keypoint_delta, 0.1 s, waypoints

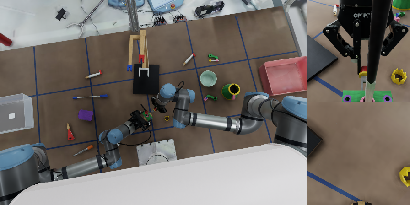R 10 1264 191, -20 97 -17, 64 0 -77, 16. L -55 1250 136, 55 70 45, 63 0 -78, 69. Camera 1347, -1 98 18, 100 1 0

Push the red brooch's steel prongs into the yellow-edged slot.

R497500498510500487490500511 L501499500473502532523502468
